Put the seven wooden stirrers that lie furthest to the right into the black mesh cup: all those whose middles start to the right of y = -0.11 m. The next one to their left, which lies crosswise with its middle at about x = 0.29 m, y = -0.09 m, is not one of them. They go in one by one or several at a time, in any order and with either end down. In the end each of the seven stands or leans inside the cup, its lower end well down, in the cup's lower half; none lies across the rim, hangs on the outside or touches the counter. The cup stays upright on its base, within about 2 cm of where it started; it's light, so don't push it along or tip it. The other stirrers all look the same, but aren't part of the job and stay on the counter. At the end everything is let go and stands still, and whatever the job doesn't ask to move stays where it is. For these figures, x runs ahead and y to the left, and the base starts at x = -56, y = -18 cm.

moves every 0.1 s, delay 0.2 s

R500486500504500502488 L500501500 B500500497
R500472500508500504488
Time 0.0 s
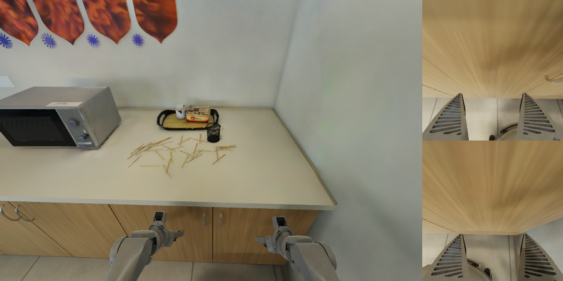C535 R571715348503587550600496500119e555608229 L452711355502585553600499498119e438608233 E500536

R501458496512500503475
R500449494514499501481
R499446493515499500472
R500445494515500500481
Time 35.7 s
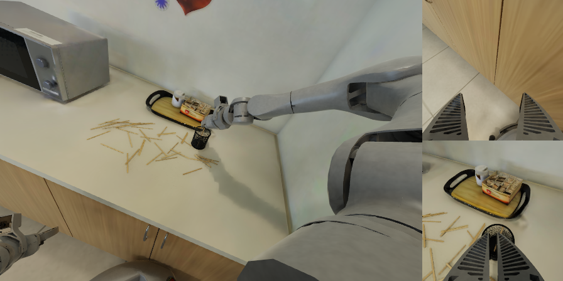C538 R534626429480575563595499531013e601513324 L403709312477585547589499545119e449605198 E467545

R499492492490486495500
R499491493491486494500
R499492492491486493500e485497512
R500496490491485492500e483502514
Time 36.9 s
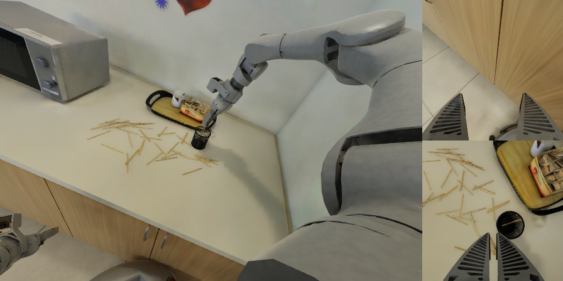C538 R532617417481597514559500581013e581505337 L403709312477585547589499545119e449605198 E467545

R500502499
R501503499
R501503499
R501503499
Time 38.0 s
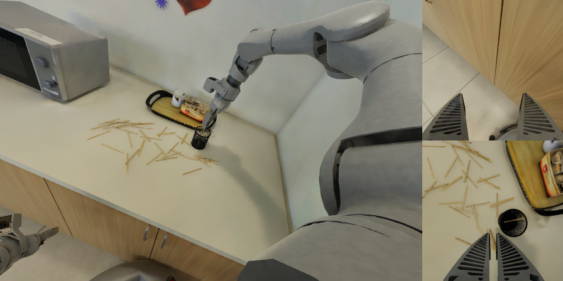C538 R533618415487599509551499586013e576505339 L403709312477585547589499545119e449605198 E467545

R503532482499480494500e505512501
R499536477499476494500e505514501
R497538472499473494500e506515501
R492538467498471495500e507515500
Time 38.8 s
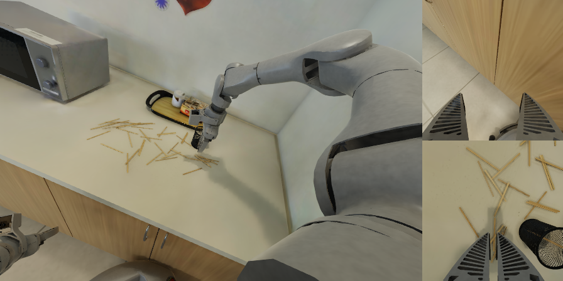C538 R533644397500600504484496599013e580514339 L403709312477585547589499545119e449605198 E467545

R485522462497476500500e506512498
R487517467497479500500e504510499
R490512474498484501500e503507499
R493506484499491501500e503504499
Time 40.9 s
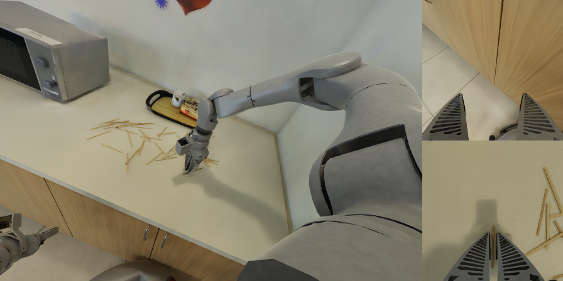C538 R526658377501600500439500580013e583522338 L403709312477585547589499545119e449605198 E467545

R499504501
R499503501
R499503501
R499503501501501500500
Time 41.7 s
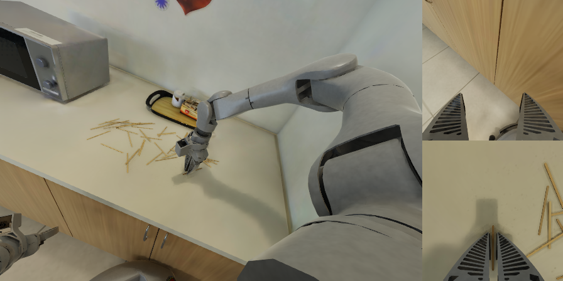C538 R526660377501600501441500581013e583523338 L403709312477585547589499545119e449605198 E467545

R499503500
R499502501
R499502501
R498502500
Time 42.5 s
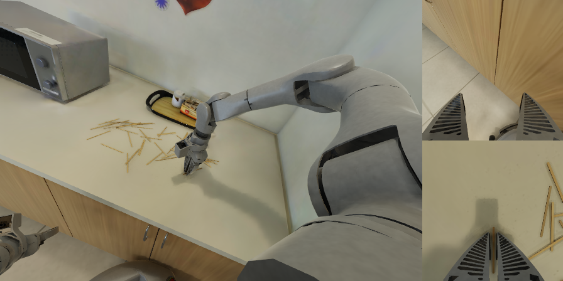C538 R526661377501600500442500581012e582524339 L403709312477585547589499545119e449605198 E467545

R498501500
R498500500
hold
R498501501500500501496
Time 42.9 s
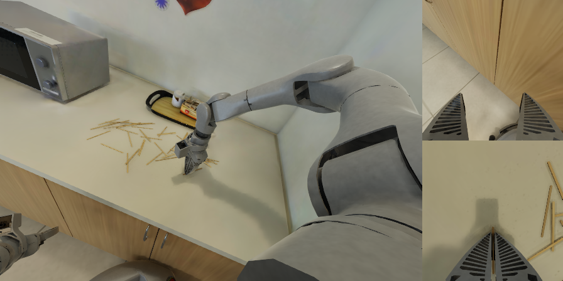C538 R526661377501600500442500581003e582524339 L403709312477585547589499545119e449605198 E467545

R499501500
hold
R500500499500500500509
hold
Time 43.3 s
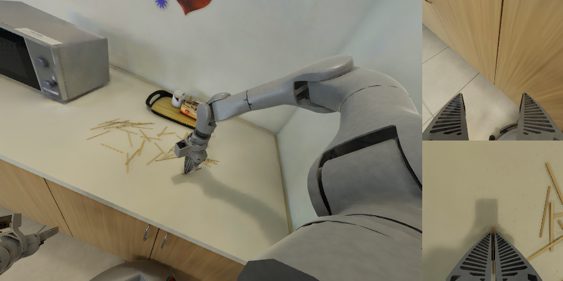C538 R526661377500600501442500581003e582524339 L403709312477585547589499545119e449605198 E467545

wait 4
R500498500
R500495500
R501489501500501500500
R503485501500502500500
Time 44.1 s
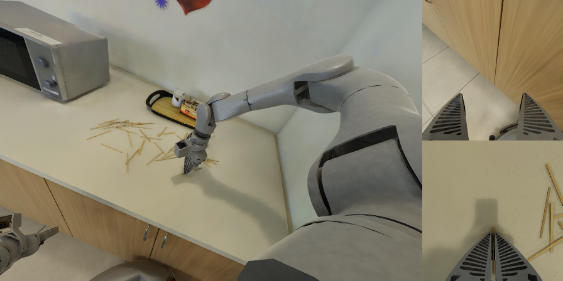C538 R525661377500600501441500581003e582524339 L403709312477585547589499545119e449605198 E467545

R502481504500505500500
R502479505500507499500
R502479508500510499500
R500480510500513500500
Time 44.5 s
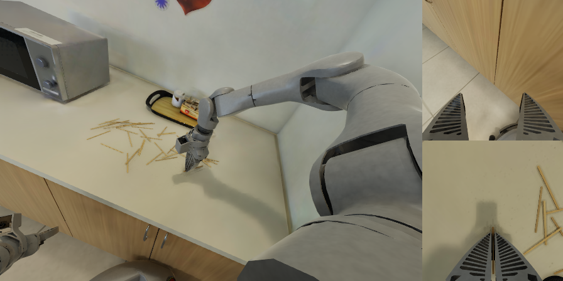C538 R526656377500600500446500584003e584521338 L403709312477585547589499545119e449605198 E467545

R501488508500508500500
R502495505
R501498502
R500498502
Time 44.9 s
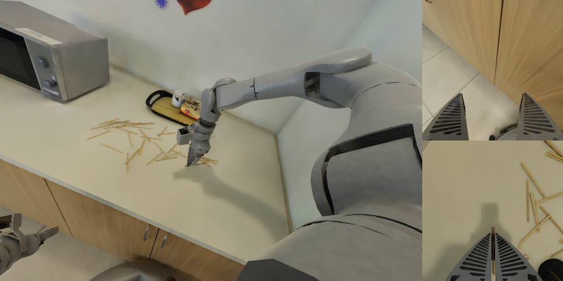C538 R526650380500600500456501590003e584520338 L403709312477585547589499545119e449605198 E467545

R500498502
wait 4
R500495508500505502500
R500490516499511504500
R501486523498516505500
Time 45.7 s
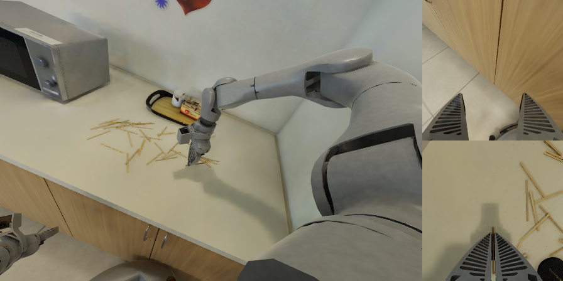C538 R526649381500600500458500591003e584520337 L403709312477585547589499545119e449605198 E467545

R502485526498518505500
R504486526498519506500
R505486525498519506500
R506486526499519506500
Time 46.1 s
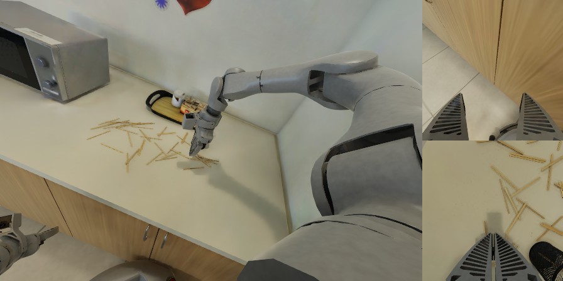C538 R525642391491600499478499598002e585520337 L403709312477585547589499545119e449605198 E467545

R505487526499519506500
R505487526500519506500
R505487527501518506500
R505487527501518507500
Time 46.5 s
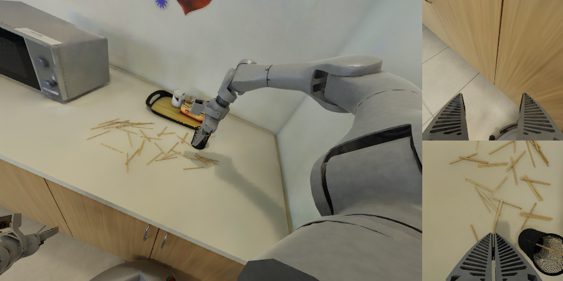C538 R525635402481598501505500600002e587522336 L403709312477585547589499545119e449605198 E467545

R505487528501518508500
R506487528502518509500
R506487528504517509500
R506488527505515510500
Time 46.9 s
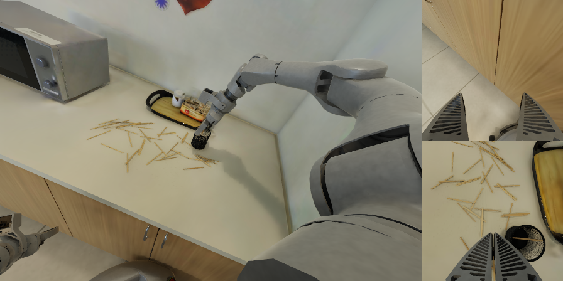C538 R525627414470595510530500595002e589523335 L403709312477585547589499545119e449605198 E467545

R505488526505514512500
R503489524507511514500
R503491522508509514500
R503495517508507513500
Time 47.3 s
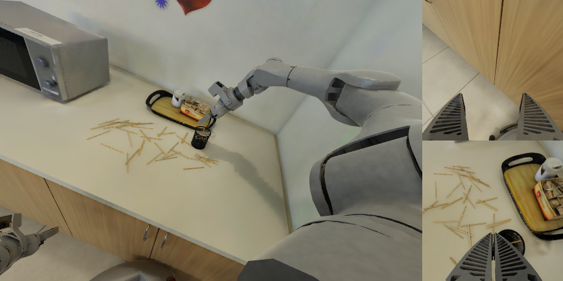C538 R526620426458587525549499587002e595526331 L403709312477585547589499545119e449605198 E467545

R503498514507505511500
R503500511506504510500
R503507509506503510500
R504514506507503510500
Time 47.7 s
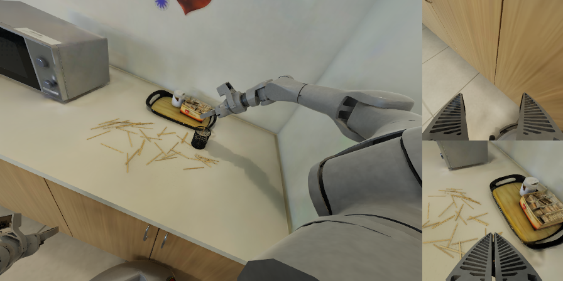C538 R527616434446575538557499582002e602532324 L403709312477585547589499545119e449605198 E467545

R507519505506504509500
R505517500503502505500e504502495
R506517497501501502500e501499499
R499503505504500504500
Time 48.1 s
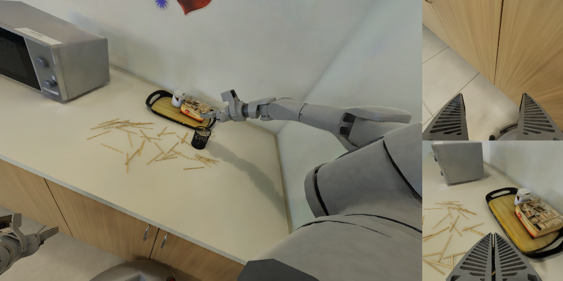C538 R527620436438563547560499580002e606536319 L403709312477585547589499545119e449605198 E467545

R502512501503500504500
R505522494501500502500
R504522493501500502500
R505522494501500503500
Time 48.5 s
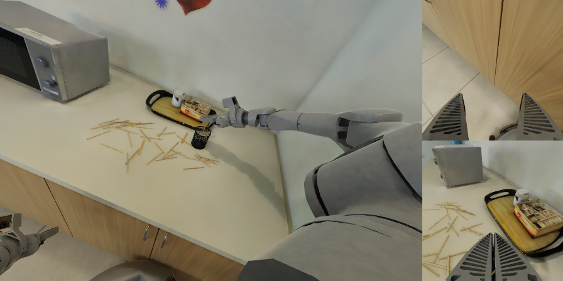C538 R528622437435558550560499580002e606537319 L403709312477585547589499545119e449605198 E467545

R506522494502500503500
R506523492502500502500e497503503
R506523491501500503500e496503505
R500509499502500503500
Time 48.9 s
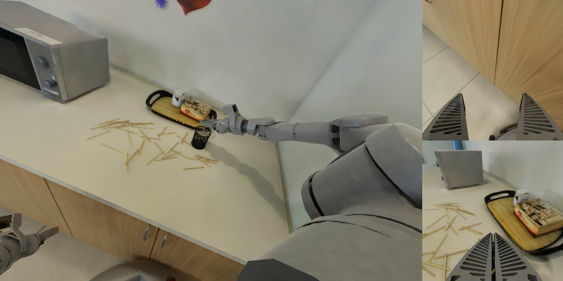C538 R530629436433553552561499580002e606540319 L403709312477585547589499545119e449605198 E467545

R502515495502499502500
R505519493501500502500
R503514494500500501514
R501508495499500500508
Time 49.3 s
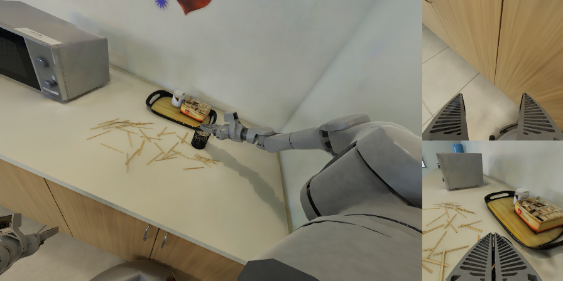C538 R531633435430547554561499579002e604542320 L403709312477585547589499545119e449605198 E467545

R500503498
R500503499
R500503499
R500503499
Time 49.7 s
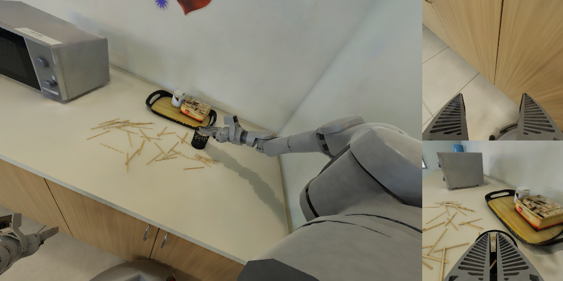C538 R532635434430547554561499579011e604543320 L403709312477585547589499545119e449605198 E467545

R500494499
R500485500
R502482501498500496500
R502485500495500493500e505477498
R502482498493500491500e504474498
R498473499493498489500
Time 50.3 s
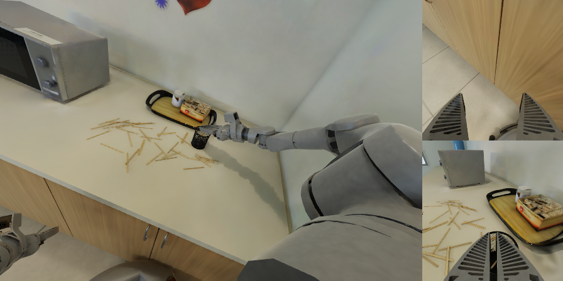C538 R532633432432553551560500580011e606539318 L403709312477585547589499545119e449605198 E467545

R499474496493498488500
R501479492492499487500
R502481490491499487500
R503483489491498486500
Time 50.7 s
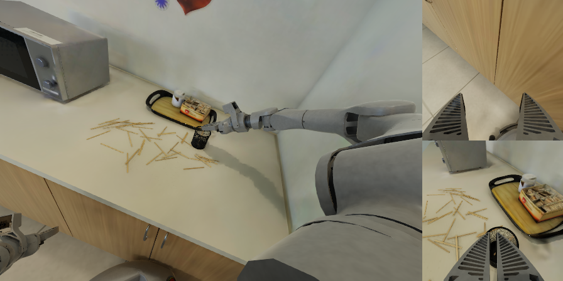C538 R533628428442570542558500581011e607530318 L403709312477585547589499545119e449605198 E467545

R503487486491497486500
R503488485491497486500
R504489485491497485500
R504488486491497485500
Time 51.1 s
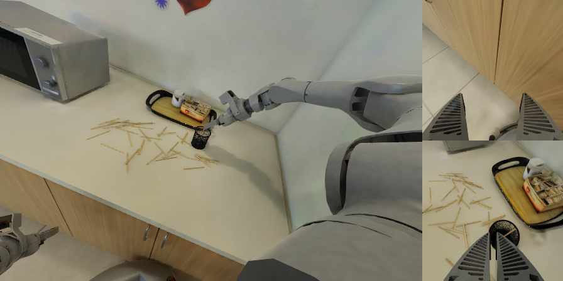C538 R535623422456585530556500583011e602520324 L403709312477585547589499545119e449605198 E467545

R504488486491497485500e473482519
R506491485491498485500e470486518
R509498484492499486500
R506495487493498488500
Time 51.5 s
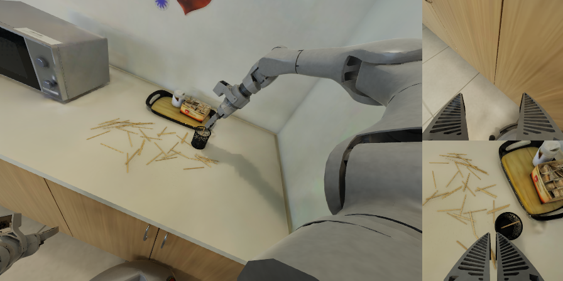C538 R536617416473595517553500585011e592510331 L403709312477585547589499545119e449605198 E467545

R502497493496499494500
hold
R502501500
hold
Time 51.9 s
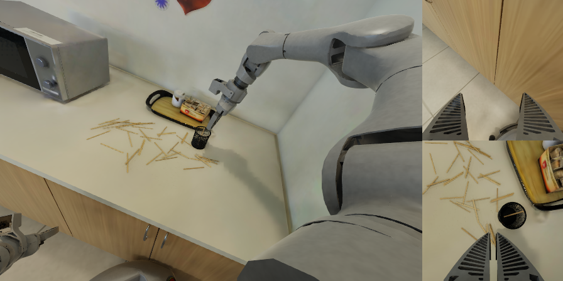C538 R538616412485598509551500586011e584506336 L403709312477585547589499545119e449605198 E467545

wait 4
R500505499500497498500e498501501
R499519495501490495500e497505503
R495536487501480493500e496511505
R490549478500471491500e495516506
R482557467498465491500e493520507
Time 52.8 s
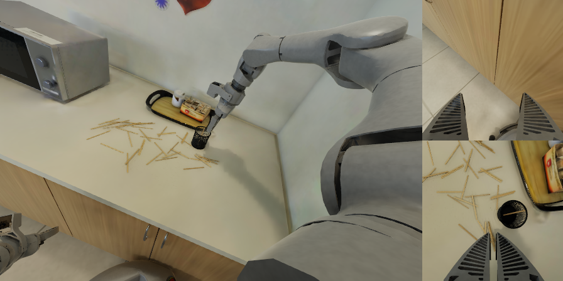C538 R539621411490599509542496590011e583508336 L403709312477585547589499545119e449605198 E467545

R477562455496462493500e493522507
R476560447495462495500e495522505
R476552444494466496500e495520504
R480540449494473498500e496516503
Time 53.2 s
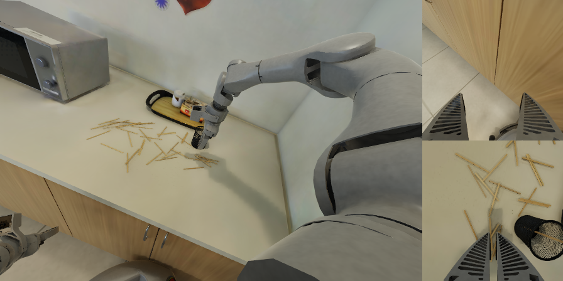C538 R533643400499600506493494600011e580515339 L403709312477585547589499545119e449605198 E467545

R489525464495483499500e498510501
R495511482497493500500e500504500
R498503493
R499500497
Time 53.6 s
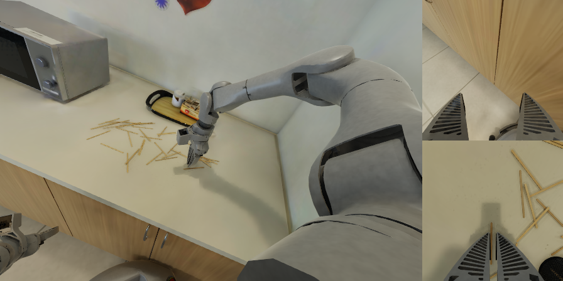C538 R526656384501600500461500592011e579521340 L403709312477585547589499545119e449605198 E467545

R499500498
R499500498
R499500498
hold
hold
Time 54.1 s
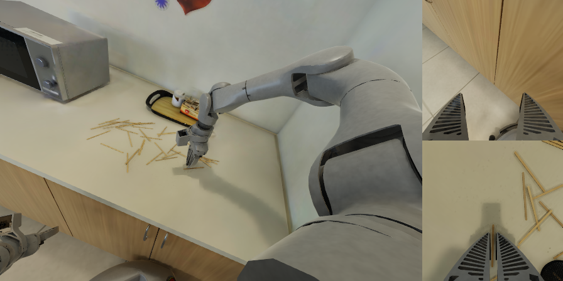C538 R526657383501600500461500592011e579521340 L403709312477585547589499545119e449605198 E467545

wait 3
R500502500
R500504500
R500505500500501500500
R500505501
R499504502
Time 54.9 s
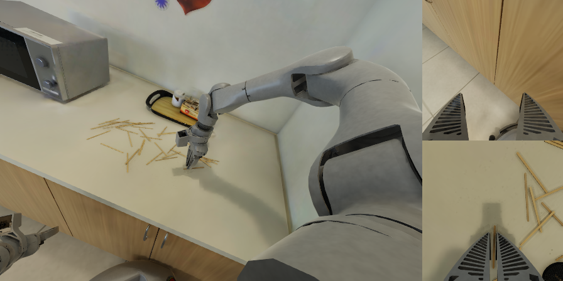C538 R526657383501600499460501592011e579521340 L403709312477585547589499545119e449605198 E467545

R499504502501502500500
R499504502
R500504501
R499504500
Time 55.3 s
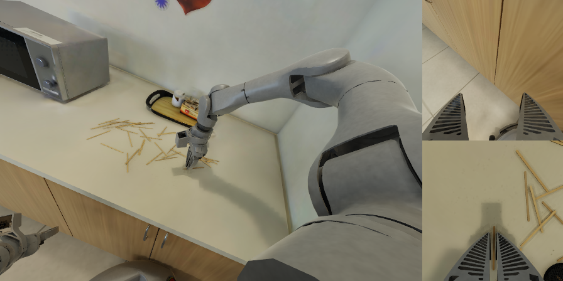C538 R526659383501600500461501592011e579522340 L403709312477585547589499545119e449605198 E467545

R499503501
R500502502
R499502502
R499503502
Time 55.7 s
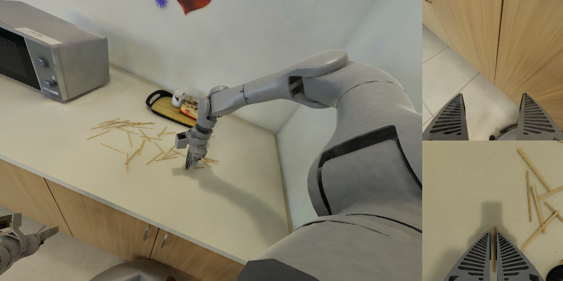C538 R526660382501600500461501592011e578523340 L403709312477585547589499545119e449605198 E467545

R499503502
R499502502
R499502501
R499503501
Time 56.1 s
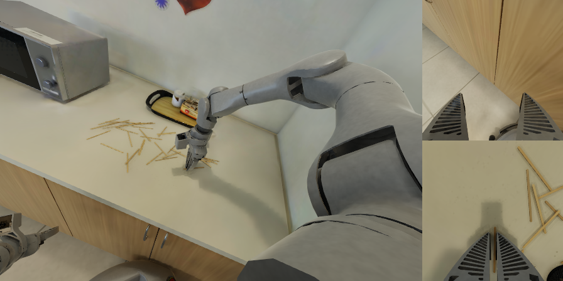C538 R526661383501600500462501592011e578523340 L403709312477585547589499545119e449605198 E467545

R499503501
R498503502
R498502502500501500495
R498502501500501500495
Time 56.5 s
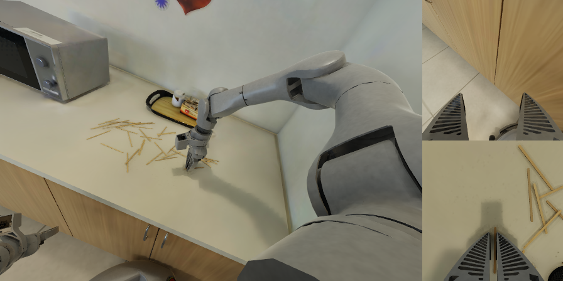C538 R526661383501600500462501592011e578524340 L403709312477585547589499545119e449605198 E467545

R499502500
hold
hold
hold
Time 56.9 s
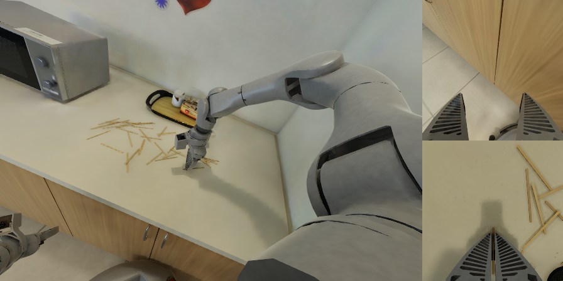C538 R526661383501600500462501593003e577524341 L403709312477585547589499545119e449605198 E467545

R500501500500501501496
hold
hold
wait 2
R499501500500500500509
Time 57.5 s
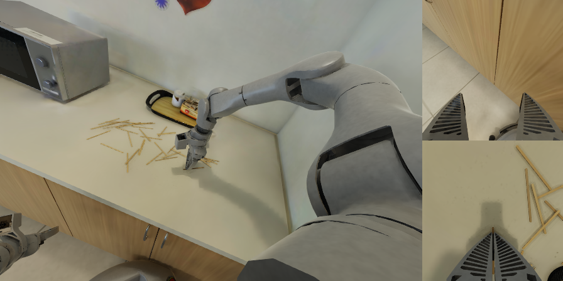C538 R526661383500600500462500593000e578524340 L403709312477585547589499545119e449605198 E467545

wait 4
R500500500
hold
R500500500500500500514
R500500500500500500514
R500500500500500500510
hold
hold
hold
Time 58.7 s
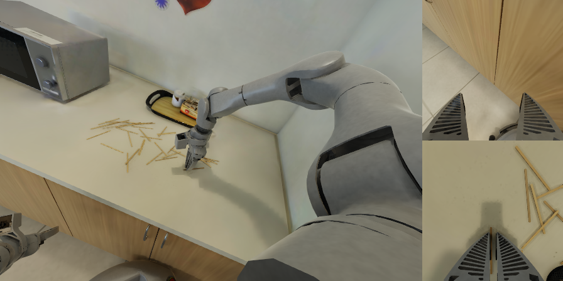C538 R526661383500600500462500593011e578524340 L403709312477585547589499545119e449605198 E467545

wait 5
R500502499
R500502499
R500502499
R500502499
R500502499
R500502499
hold
hold
hold
hold
R500499499
R500497499
R501497498
R502497499
R502497500
R502497501
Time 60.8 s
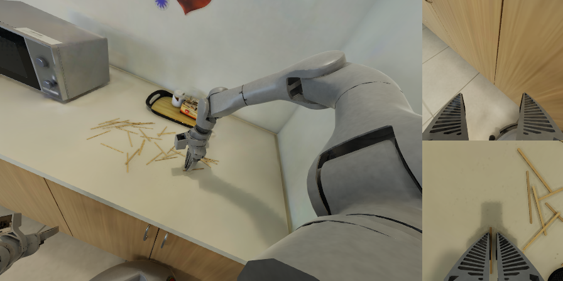C538 R525661382500600499462501592012e578524340 L403709312477585547589499545119e449605198 E467545

R502498501
R502498502
R502498502
R502498503
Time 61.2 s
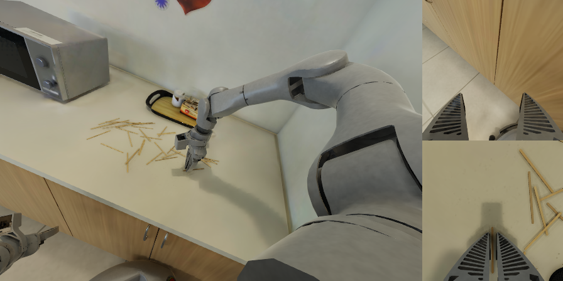C538 R526661381500600499462501592012e579523340 L403709312477585547589499545119e449605198 E467545

R501499503
R501499504
R501499504
R501499503
R500499503
hold
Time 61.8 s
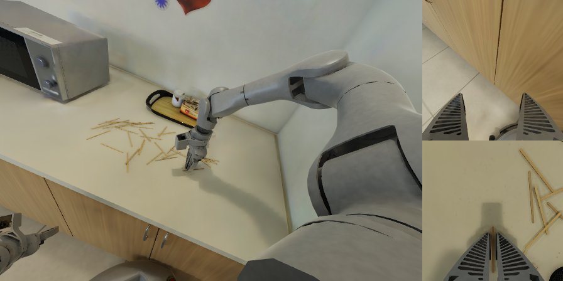C538 R526660381500600499462501592012e579523340 L403709312477585547589499545119e449605198 E467545

hold
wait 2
R500501499
R501501498
R501502498
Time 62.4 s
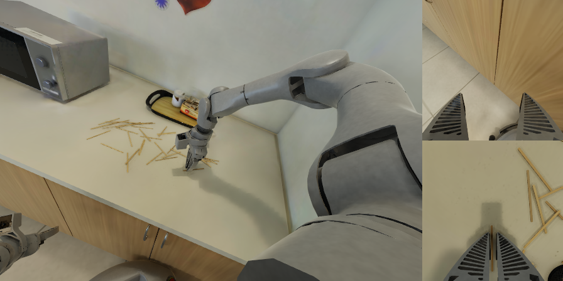C538 R526660382500600500462500593012e579523340 L403709312477585547589499545119e449605198 E467545

R501502498
R500503498
R501503498
R501504498
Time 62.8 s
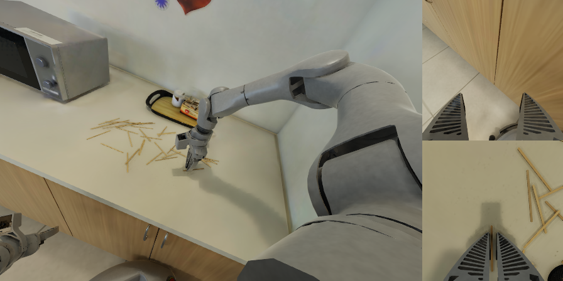C538 R526660382500600500462500593012e579523340 L403709312477585547589499545119e449605198 E467545

R501504498
R500504498
R499503498
R499502497
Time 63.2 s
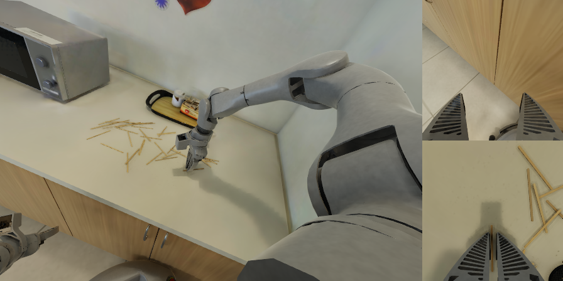C538 R527661382501600500463500593012e579523340 L403709312477585547589499545119e449605198 E467545

R499501498
R499501498
R499501498
R499501498
R499501498
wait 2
R499501499
R499502499
R499502499
R499502499
R499502499
R499502499
R499502499
R499502499
R499502499
R499502499
R499501499500500500495
R499501499500500500495
R500499499500500500495
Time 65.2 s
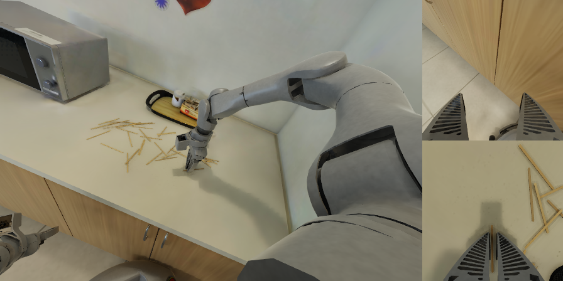C538 R527661382501600500462500593012e579524340 L403709312477585548589499545119e449605198 E467545

R501498501
R501499501
R502499501
R502499502500501500496
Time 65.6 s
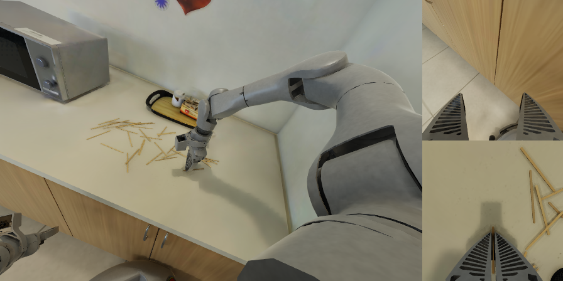C538 R526661381500600500462500592004e579524340 L403709312477585548589499545119e449605198 E467545

R502499503
R502500502
R502500501
hold
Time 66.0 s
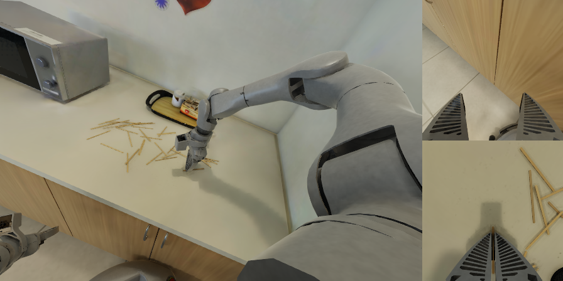C538 R526661381500600500462500593003e579524340 L403709312477585548589499545119e449605198 E467545

R501500501500500500509
hold
hold
hold
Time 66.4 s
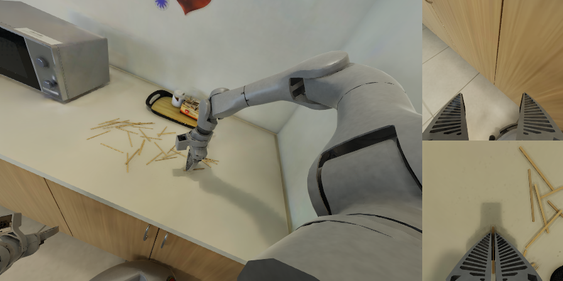C538 R526661381500600500463500593003e579523340 L403709312477585548589499545119e449605198 E467545

R500498500
R500496500
R499491500
R500486501500501499500
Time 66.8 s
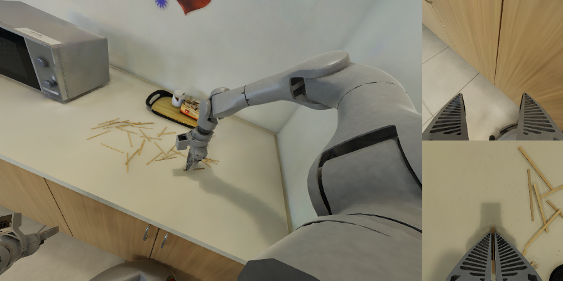C538 R526660382500600500463500593003e579523340 L403709312477585548589499545119e449605198 E467545

R501482503500504499500
R501480504500507500500
R500481507500510500500
R499482509500513500500
